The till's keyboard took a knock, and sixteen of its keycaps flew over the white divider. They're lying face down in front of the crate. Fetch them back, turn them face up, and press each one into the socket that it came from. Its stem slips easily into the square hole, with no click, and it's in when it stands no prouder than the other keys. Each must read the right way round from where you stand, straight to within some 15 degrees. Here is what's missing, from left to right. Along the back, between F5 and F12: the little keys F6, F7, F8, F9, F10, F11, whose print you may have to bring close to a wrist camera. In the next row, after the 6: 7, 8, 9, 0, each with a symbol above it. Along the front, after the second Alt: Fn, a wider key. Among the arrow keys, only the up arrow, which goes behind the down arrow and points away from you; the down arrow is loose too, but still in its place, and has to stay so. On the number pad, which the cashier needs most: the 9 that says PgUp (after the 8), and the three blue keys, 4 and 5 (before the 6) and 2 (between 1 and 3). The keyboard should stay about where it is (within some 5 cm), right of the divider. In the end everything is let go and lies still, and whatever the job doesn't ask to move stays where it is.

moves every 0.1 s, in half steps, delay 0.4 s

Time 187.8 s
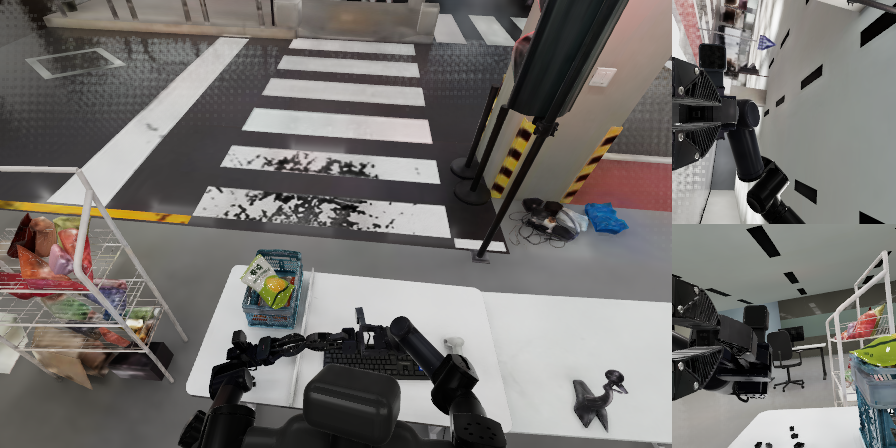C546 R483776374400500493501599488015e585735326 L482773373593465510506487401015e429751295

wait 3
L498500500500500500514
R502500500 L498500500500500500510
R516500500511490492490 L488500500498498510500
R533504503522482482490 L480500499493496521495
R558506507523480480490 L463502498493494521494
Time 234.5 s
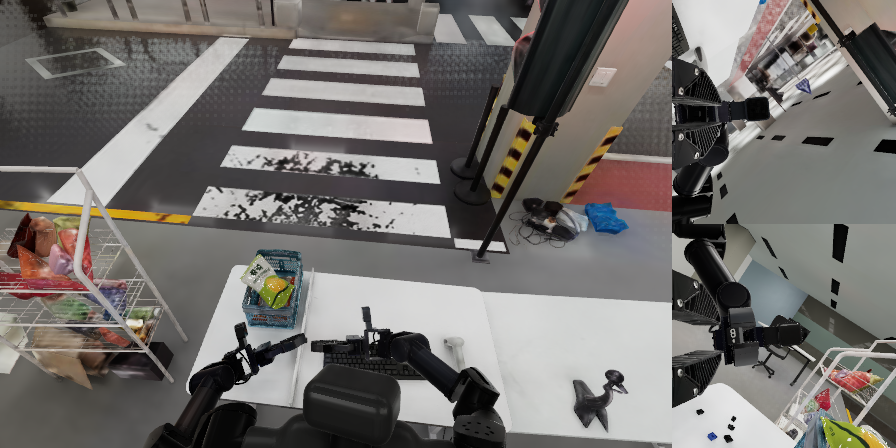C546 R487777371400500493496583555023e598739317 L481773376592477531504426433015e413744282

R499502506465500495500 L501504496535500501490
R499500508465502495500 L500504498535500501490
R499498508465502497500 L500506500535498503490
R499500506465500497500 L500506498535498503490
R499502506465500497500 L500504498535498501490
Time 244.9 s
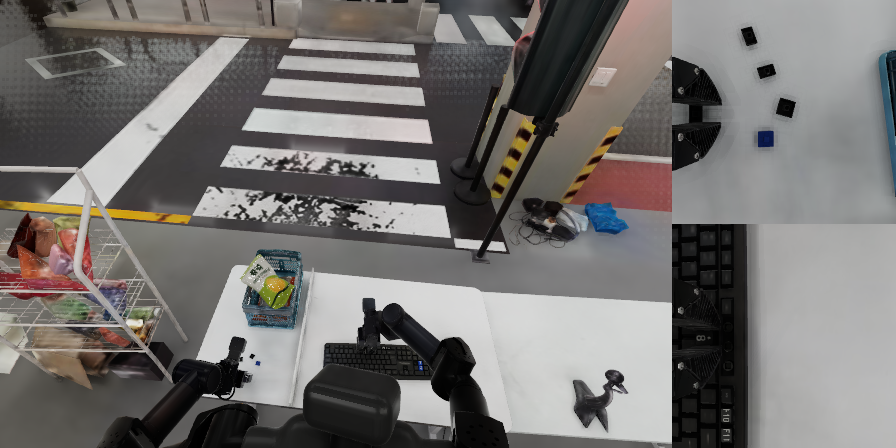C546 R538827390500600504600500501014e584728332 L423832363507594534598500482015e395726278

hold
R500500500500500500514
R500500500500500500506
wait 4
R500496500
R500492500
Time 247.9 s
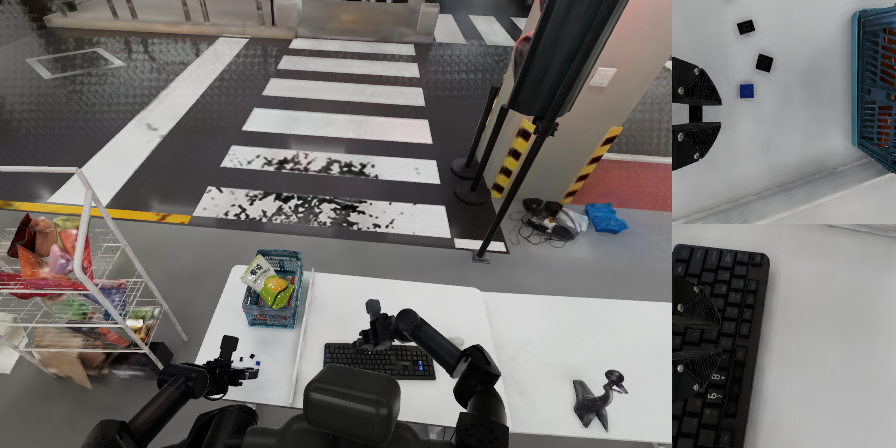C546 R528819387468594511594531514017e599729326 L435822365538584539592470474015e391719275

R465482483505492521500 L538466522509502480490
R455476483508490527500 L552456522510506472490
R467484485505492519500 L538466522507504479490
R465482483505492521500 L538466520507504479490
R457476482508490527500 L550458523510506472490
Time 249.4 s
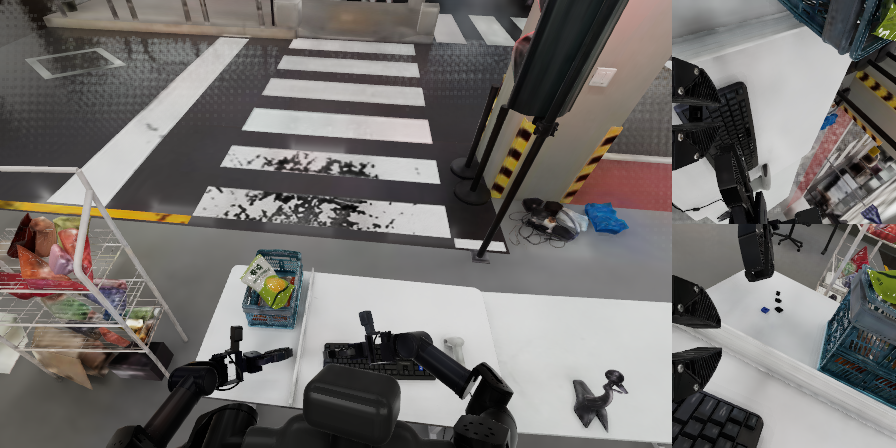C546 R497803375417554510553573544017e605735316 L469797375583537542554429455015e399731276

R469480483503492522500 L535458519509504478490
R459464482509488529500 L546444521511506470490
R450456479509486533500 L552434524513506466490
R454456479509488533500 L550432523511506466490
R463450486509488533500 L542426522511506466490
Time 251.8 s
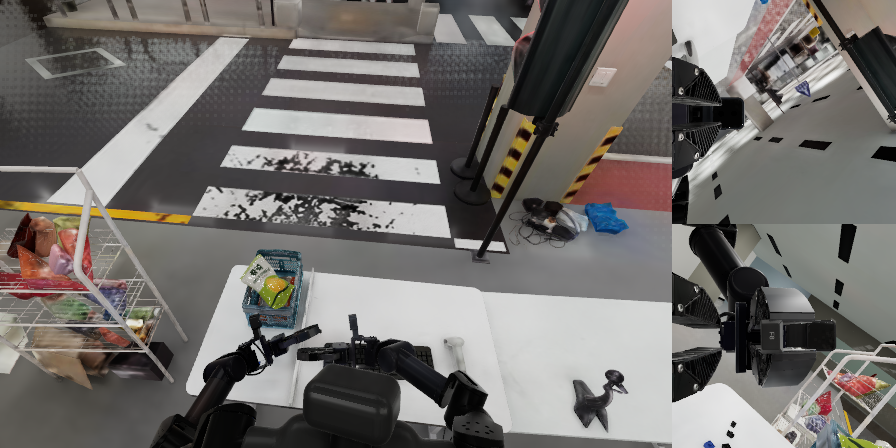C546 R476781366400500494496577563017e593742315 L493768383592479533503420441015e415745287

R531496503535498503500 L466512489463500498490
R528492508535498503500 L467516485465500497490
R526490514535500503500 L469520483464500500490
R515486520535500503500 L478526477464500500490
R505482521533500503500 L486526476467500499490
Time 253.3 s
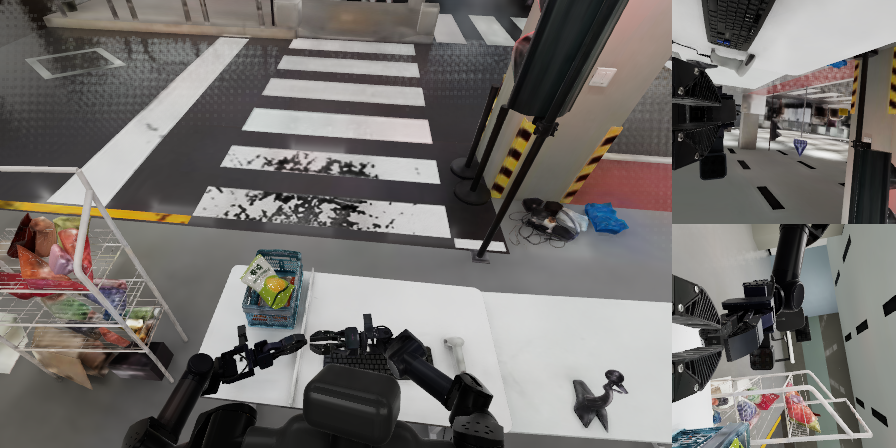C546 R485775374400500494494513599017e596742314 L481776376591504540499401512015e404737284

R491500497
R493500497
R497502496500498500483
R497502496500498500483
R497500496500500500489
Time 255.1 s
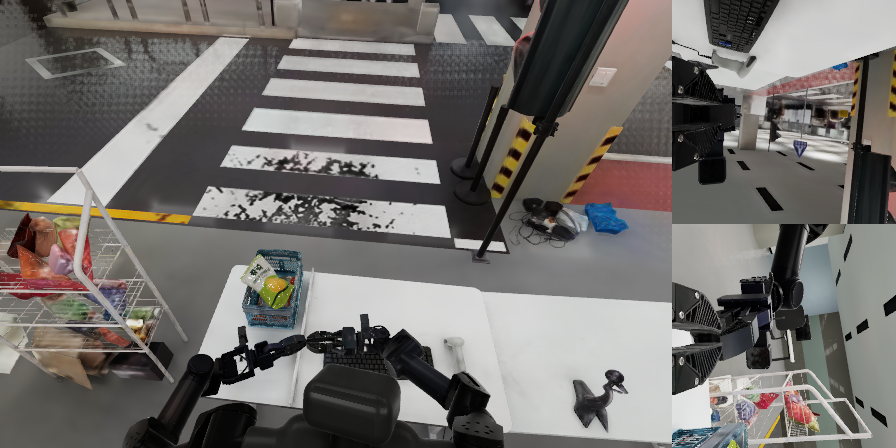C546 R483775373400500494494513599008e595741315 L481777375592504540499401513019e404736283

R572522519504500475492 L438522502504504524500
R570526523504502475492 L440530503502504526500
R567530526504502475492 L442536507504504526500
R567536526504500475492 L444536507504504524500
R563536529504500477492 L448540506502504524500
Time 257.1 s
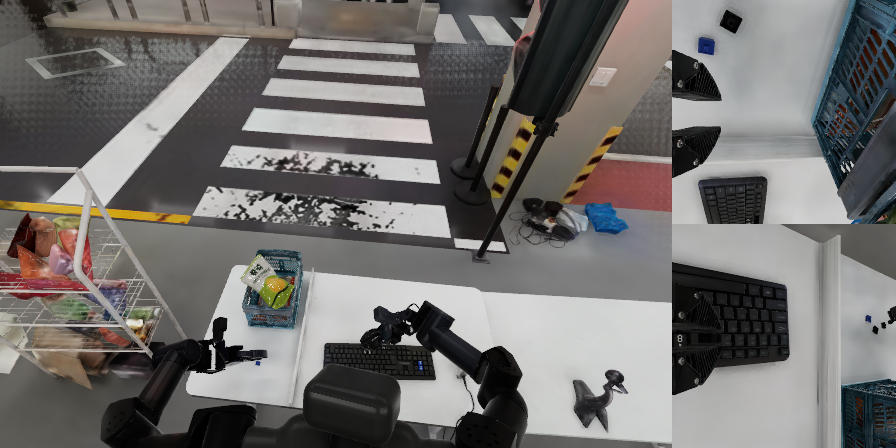C546 R535812390436577497500504600008e611724323 L440816377562572531577436497023e396725290

R516516514504500475492 L490522502502504524500
R518516511504500471492 L488520502503506530500
R506506511505500481492 L498510500503504520500
R509506509504500477492 L498508500503504520500e507512493
R515510508505500469492 L492512501505506530500
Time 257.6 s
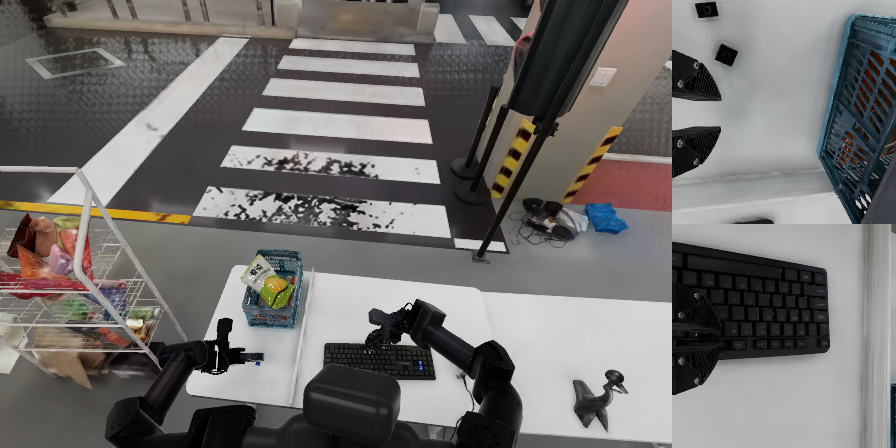C546 R541820392451587498501502600008e607723326 L435824378548582531587451494023e397726291

R499500508503498481492e478502512 L501504504503504518500
R503502508503500479492 L500504502503504520500
R515508508505504469492 L492510499503506532500
R503506504505500465492 L502508500503508534500
R503504508505498465492 L502508502503508532500
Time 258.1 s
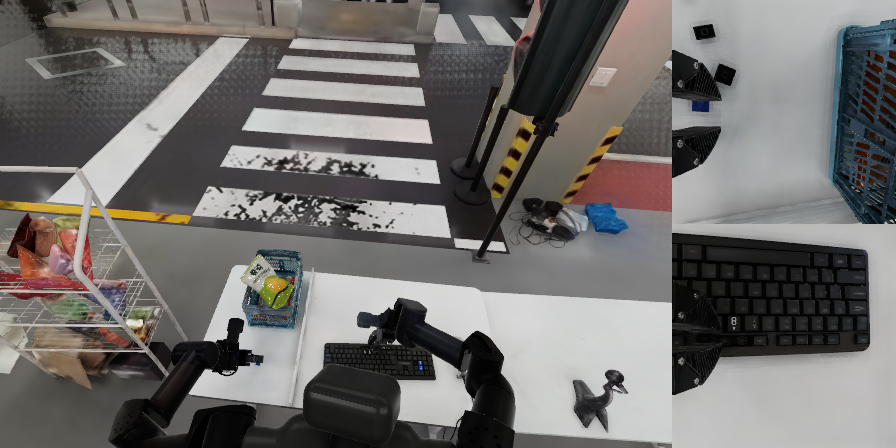C546 R543823393472596501500499600008e602721331 L434827378530590532596473489023e399729290

R507502509505500479492 L502502502503506518500
R507500507503500493492
R513498508 L494500501
R509498507 L492500501
R507498507 L494500501
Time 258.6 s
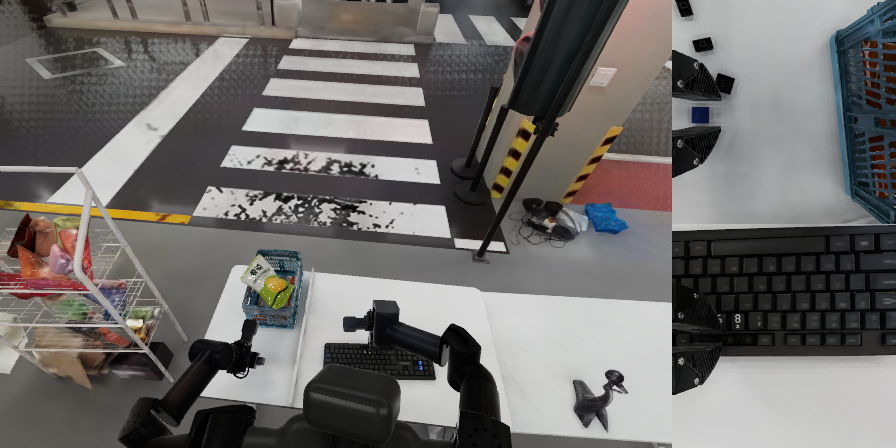C546 R543825394498600504499496600008e591722335 L432830378507594533599498483023e401732291

R507498507 L494500501
R505498505
R505498503
hold
hold
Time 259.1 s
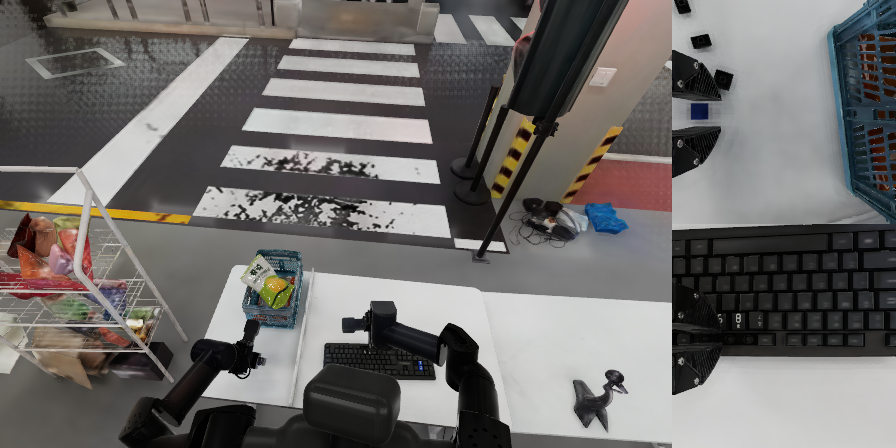C546 R544825394499600504499496600008e590722335 L433829378506594534598499483023e402732291

hold
hold
R496504501 L500504500
R496510499 L500510500
R495514497 L502512500
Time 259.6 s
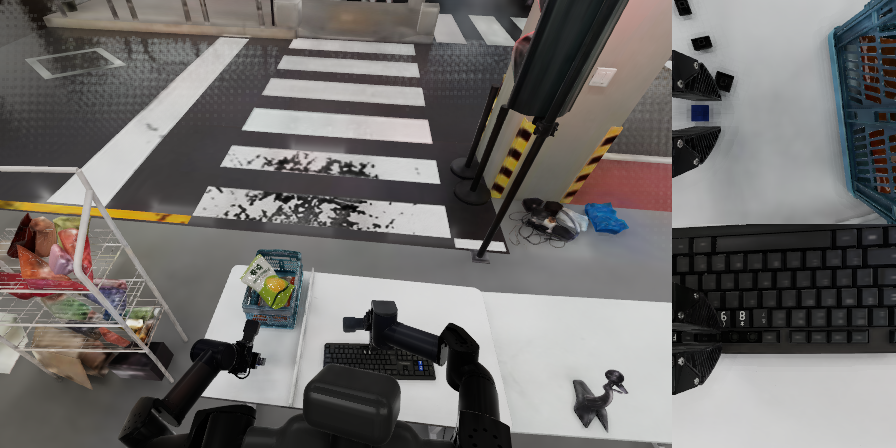C546 R545825394500600505499495600008e590722335 L432829378506594534598500483023e402732291

R499514494 L504512499
R499512496 L504510499
R500508498 L504506499
R499504496 L506502499
L504500501
L504502499
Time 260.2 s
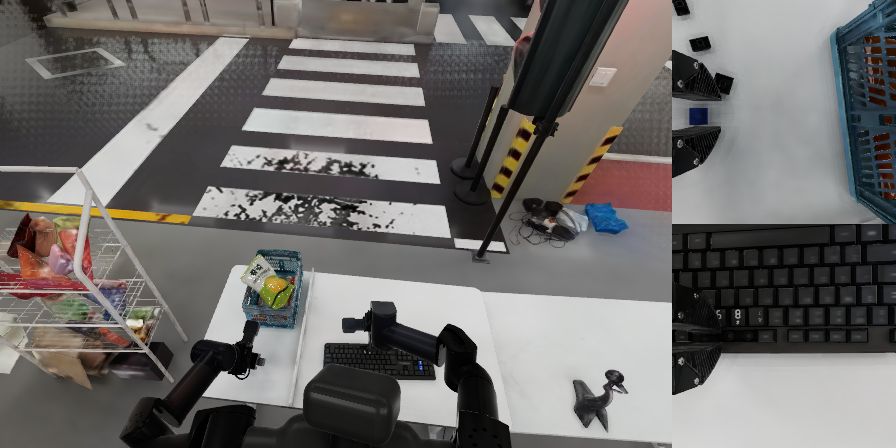C546 R544827395500600505499495600008e589722335 L432831378506594534598500483023e402733291

L504502499
L504502499
hold
hold
hold
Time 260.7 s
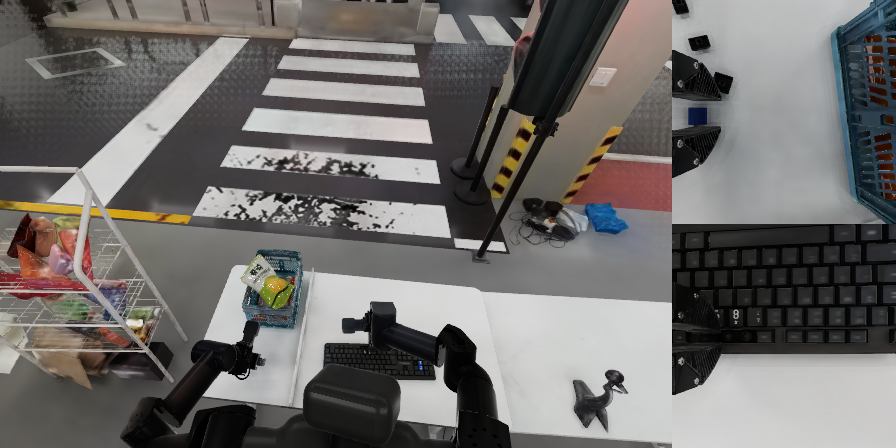C546 R544827394499600505499495600008e589723335 L432832378506594534598500483023e402733291

hold
R500500500500500500514 L500500500500500500485
R500500500500500500506 L500500500500500500485
L500500500500500500489
L500500500500500500494
L500500500500500500494
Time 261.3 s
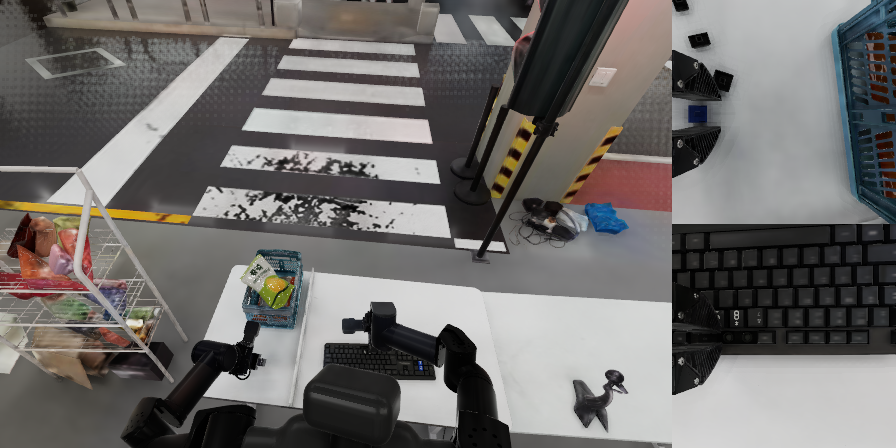C546 R544827394500600505499495600009e589723335 L432832378506594534598500483022e402733291

L500500500500500500494
R500496500
R500492500
R500492500500500500492
R500494502500500500492
R500500502500500500495
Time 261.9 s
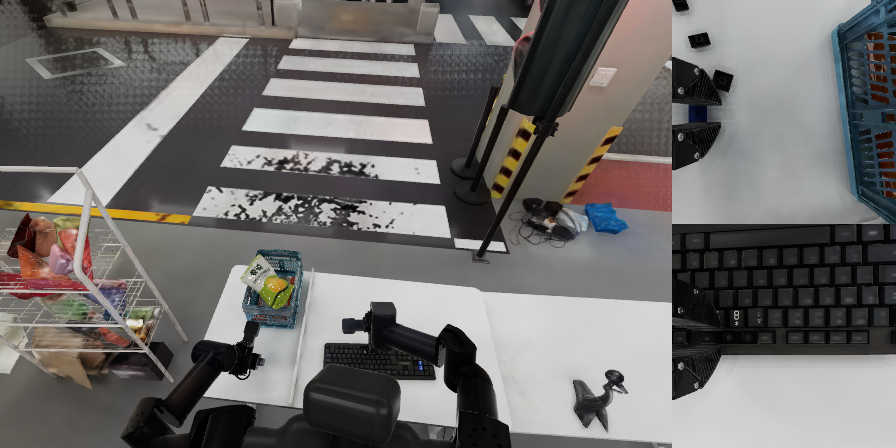C546 R544827394500600505499495600014e589723335 L432832378506594534598500483015e402733291

R500506502
R498508502
R498508498
R498504500
hold
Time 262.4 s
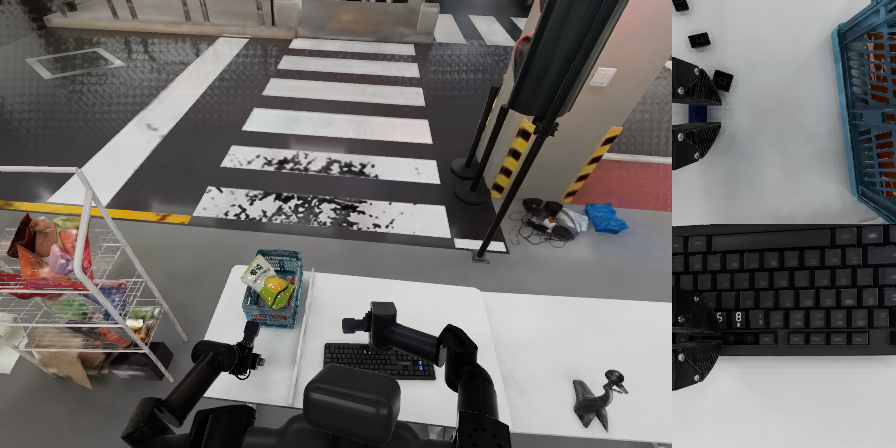C546 R545827394500600505499495600003e590722335 L432832378506594534598500483015e402733291

hold
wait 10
R495490497492506513521 L502488500504502485490
R493478497484512529521 L504476499508506470490
R481466495483516533516 L508462499511506470490
R462458490483516533506 L530456497511506468490
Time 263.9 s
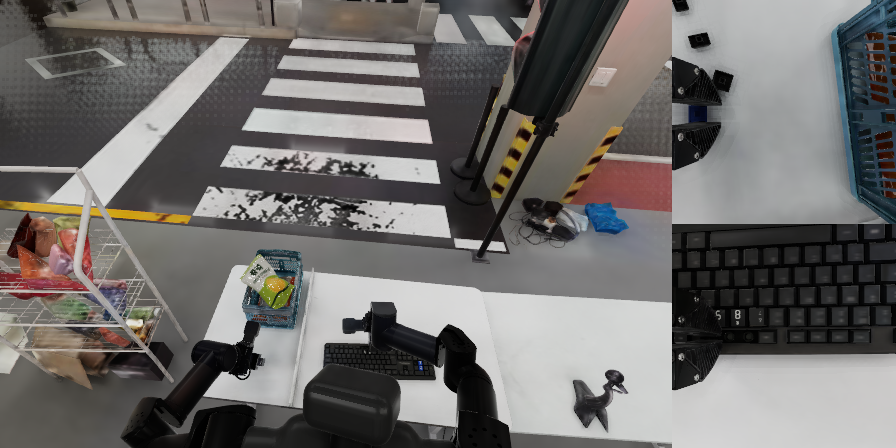C546 R545827394500600505499495600003e590723335 L432832378506594534598500483015e402732291

R440458481483514535500 L548456495509508466490
R443460483483516533500 L542458497509508468490
R444464480481516533500 L544456499511508466490
R442464481483514533500 L544456497509506466490
R447466482483516533500 L542458497509506468490
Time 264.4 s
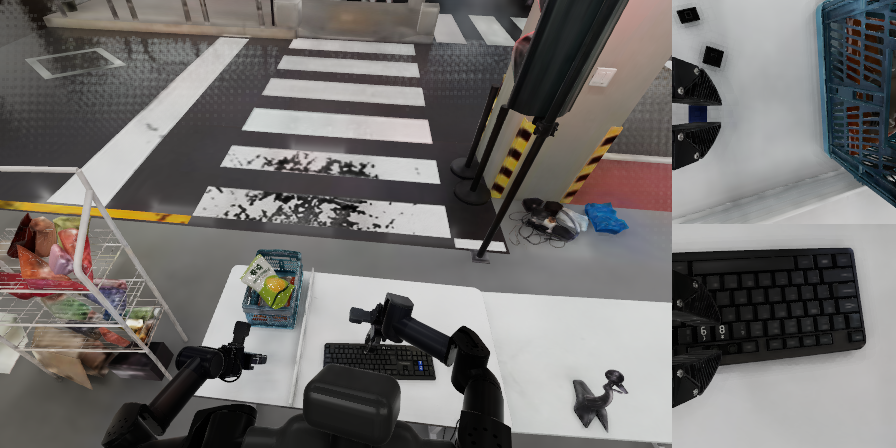C546 R538821391475597492509510599023e595722333 L439824378532586539594475477015e396727286

R444466480483516533500 L542458499511506468490
R444466480483514533500 L542458497509506466490
R444464480481514533500 L544458497509506466490
R444464480481516533500 L542456499509506466490
R444462480483516535500 L542456499509506466490
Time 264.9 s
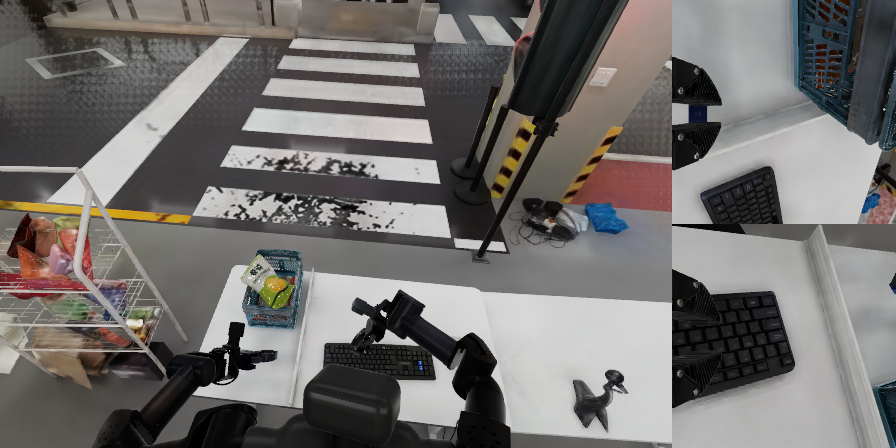C546 R524812385447583483516530594023e597725330 L452812378560568543580450467015e394724282

R444462480483516535500 L540454500511506466490
R446460480483514533500 L540452500511506466490
R447458482481514533500 L540454500509508466490
R447458482481516533500 L541452502509508466490
R451456481483516533500 L537450502511506466490
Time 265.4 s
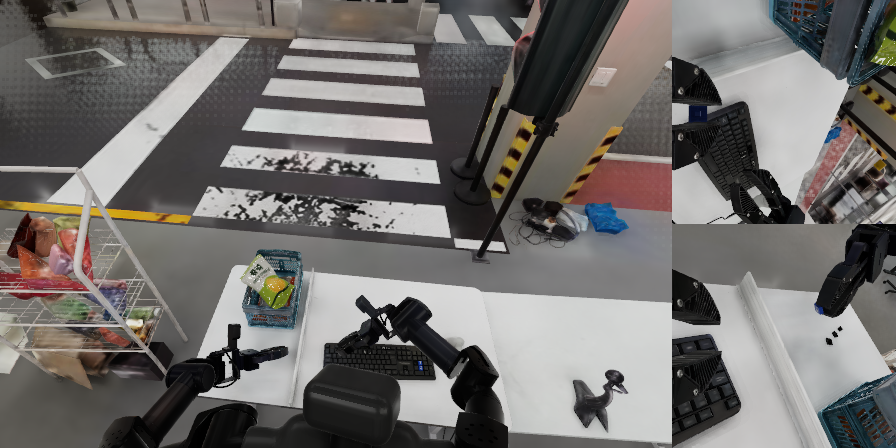C546 R509803380423560480516550585023e597731326 L463800377580542543559432457015e396728280

R453454481483514533500 L536448500511506466490e531534503
R455448485481514533500 L535448501509506466490
R457446486481516533500e484536460 L531444503509506466490
R464440489483516533500e485536456 L525440504509506466490
R470436489481516535500 L525440502509506464490
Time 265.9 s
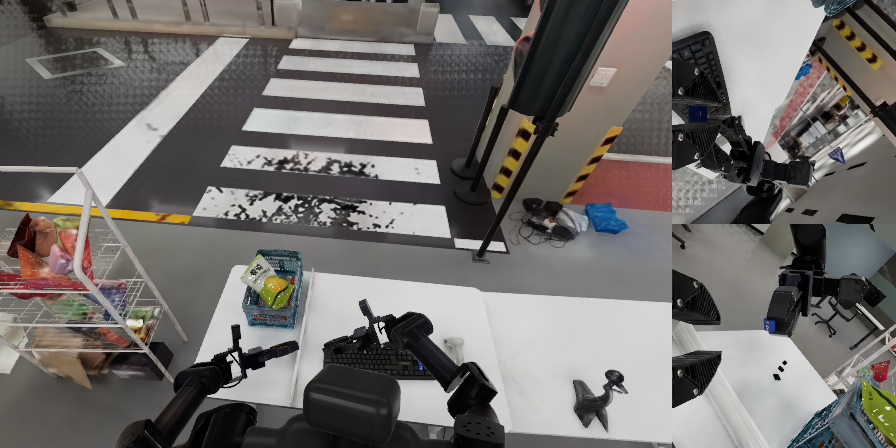C546 R496792375407531483509567574023e596738319 L474787376591510539532422447015e402734280

R485462494489510522500 L512466502507504479490
R496490499497504507500 L503492504
R499496504
R499496504
R498496502
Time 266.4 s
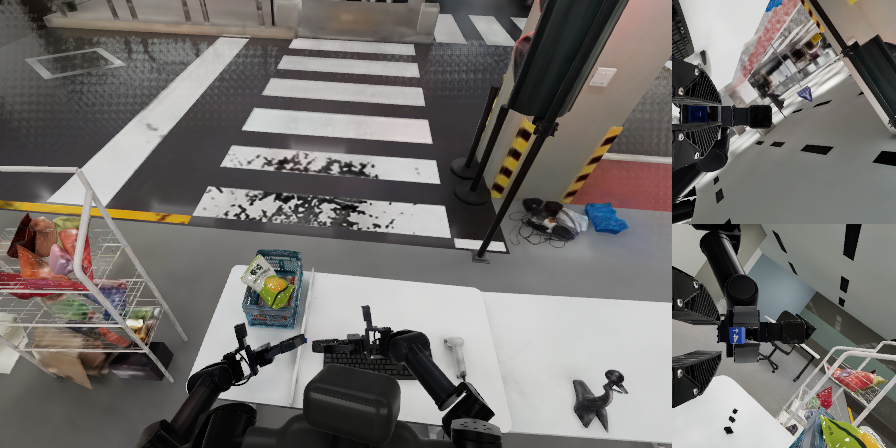C546 R487778371400502493497579562023e593745310 L481773376592480533504421439015e409741283

R498496502
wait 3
R498498502486500498500 L500500498514500502490
R499498504471500498500 L501502494529500504490
R499496506465500497500 L503502495535498503490
R499498508465500497500 L501504496535498501490
R497498509465500497500 L499504496535500501490
R497498509465500497500 L499504496535500503490
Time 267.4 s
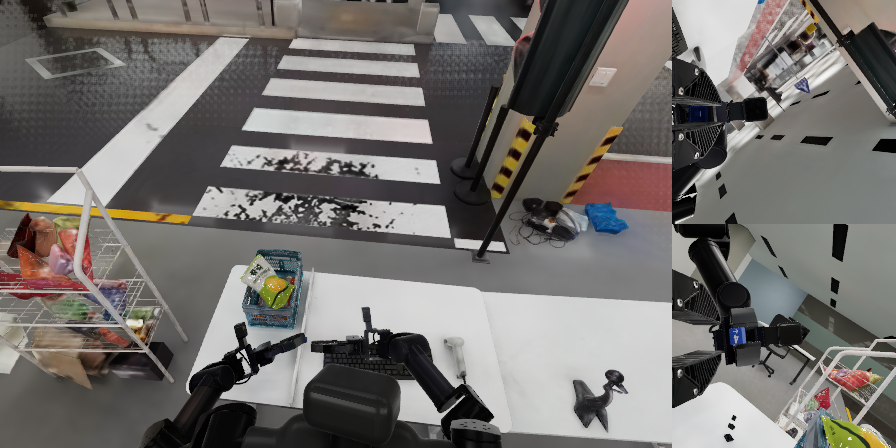C546 R487777371400500494497583555023e592746310 L481773376592477531504426433015e411742284

R499498508465500497500 L500502498535498503490
R499498508465500497500 L502504498533498501490
R499498508465502497500 L502504498533500501490
R497498509465502497500 L500504500535500503490
R499498508463500498500e489478530 L498502500535498503490
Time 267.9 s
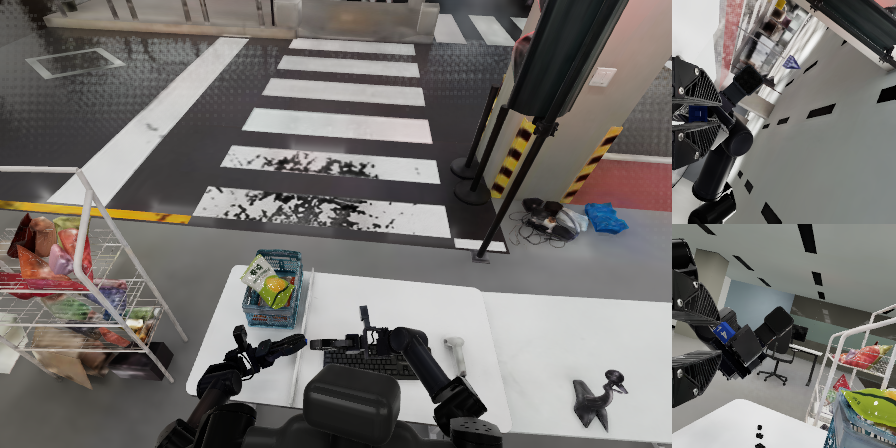C546 R486777372400501493499597526023e588744315 L481773374593470522505452413015e418747287

R500496510464500500500e489474534 L498502500535496501490
R497508505481500495500 L498502502520498501490
R490508500495500497500 L499502506
R490500498 L497498505
R491502497
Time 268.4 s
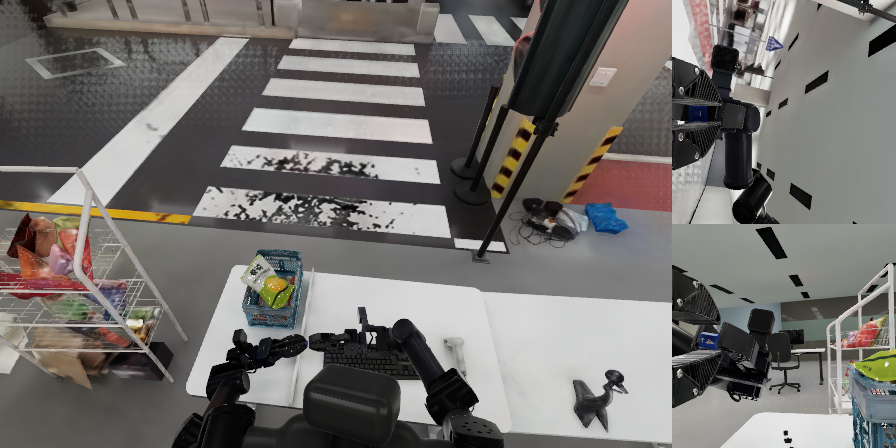C546 R485775373400499493499600493023e583741320 L482774372593466511505482402015e427750293

R494504499e507492509
R496502499e507492509 Le489494506
R499508496 Le491494505
R500504498500500498484 L504504497
R500502500500500500484
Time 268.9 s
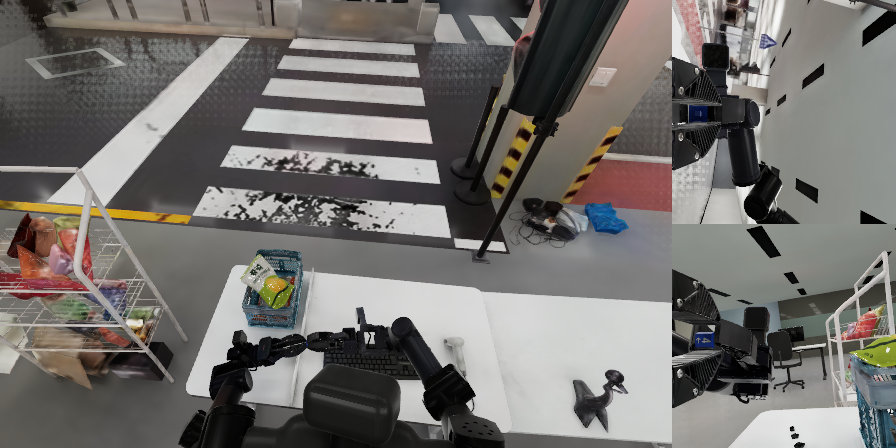C546 R483775374400500494500599488024e581739322 L482774372594466510506487401015e429751296

R502500500500500500488
R500500498500500500494
R500500498500500500494
R500500498500500500494
hold
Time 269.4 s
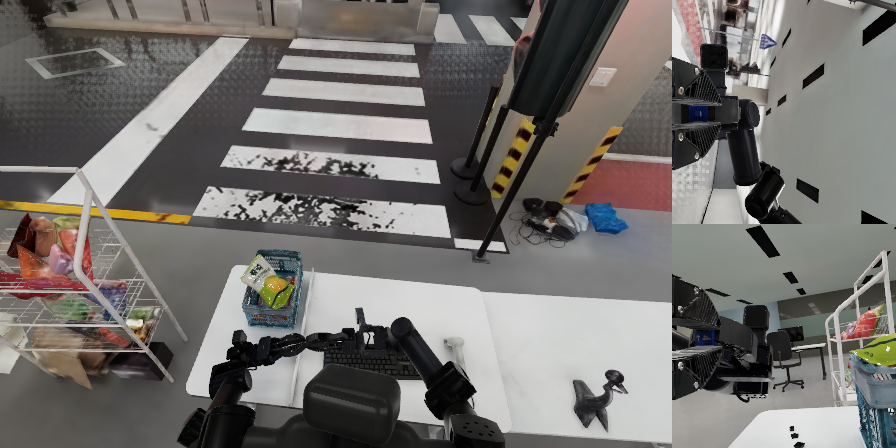C546 R483776373400500494501599488015e582739323 L482774373594466510506488401015e428750296

hold
hold
hold
R500500500 L498500500500500500514
L498500500500500500510
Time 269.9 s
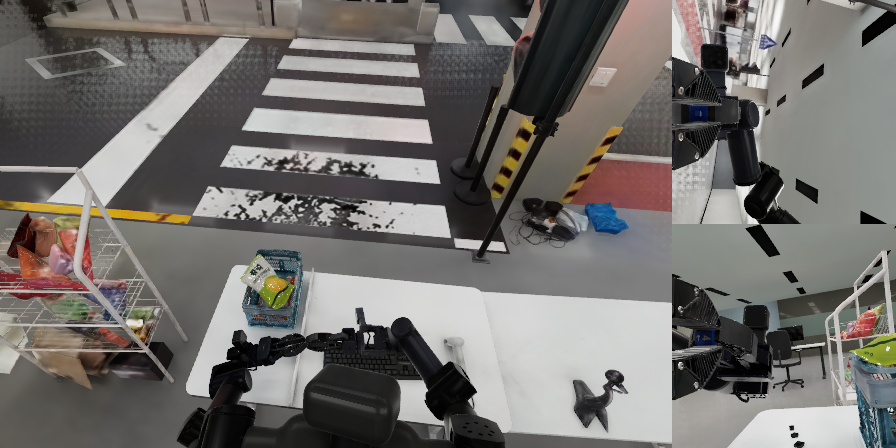C546 R483776373400501494502599488015e583739323 L482774373594466510506487401015e428750296

R518502501502498486490 L486502500494494511508
R539506504503500469490 L475502498487488520500
R561508505504500471490 L461504494487490520500
R572512507504500477490e564486492 L458508490491494518500
R574514509504502477490e564478498 L455510495491492518500
R574524507504500473490 L455516499491492518500
R571526503502498475490 L458522501491492518500
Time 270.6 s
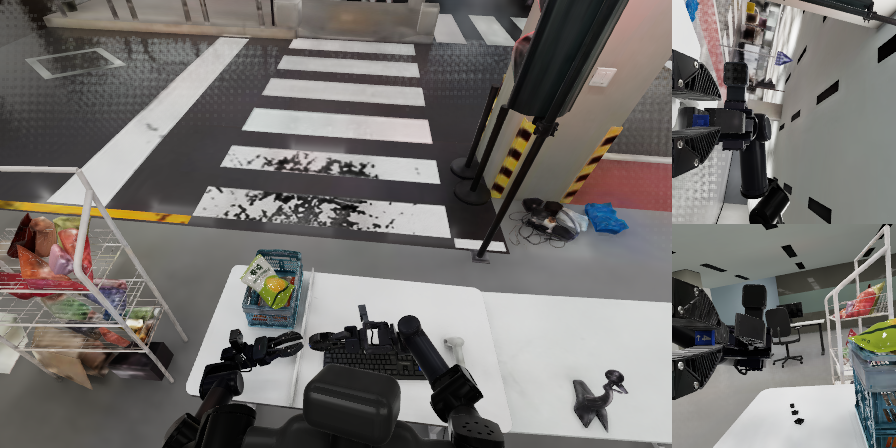C546 R487777373401514493515598489014e587739321 L478774374595476518513482402024e420748290

R570522507504500475490 L460522502490492516500
R572522509504500475490 L460524502488492516500
R572524509504500477490 L460528504489492518500
R570526509504500477490 L462528504491492518500
R570526509504500475490 L464530506491492518500
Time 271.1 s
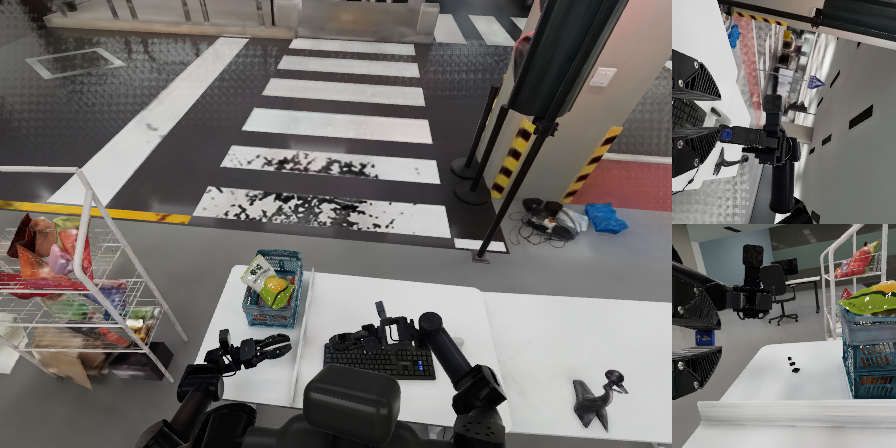C546 R505781374407535493535593491014e600735319 L467779374596493526524477406024e409741284

R570526507502500475490e536470500 L464532506488492516500
R570526507502502475490e536470500 L464530506488492516500
R572532507504500473490 L464532506491492518500
R570532507504500475490 L466534505491492518500
R568528510504500477490 L467534507488492516500
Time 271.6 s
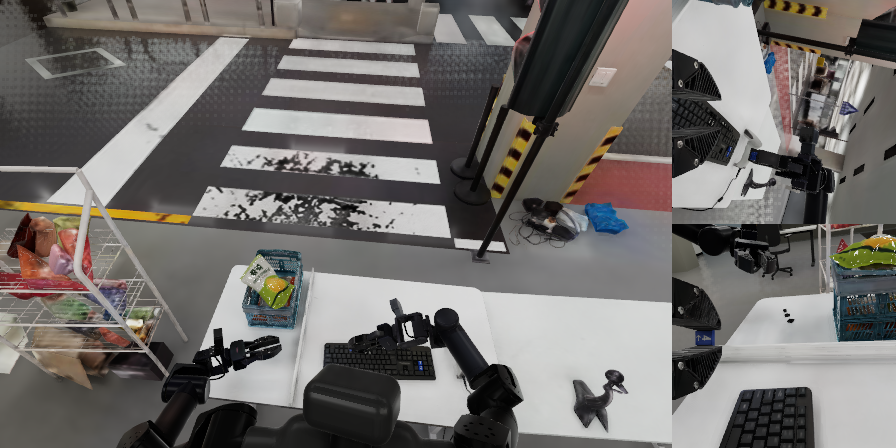C546 R522788376416554494554584494014e609731318 L458786376593510534535473410024e403735282

R570530507504500475490 L469532507488492516500
R570530507504500475490 L469534507491492518500
R568530508502500475490 L472536504491494518500
R568532510502500475490 L472538504488494516500
R570534509504500475490 L473536506488492516500
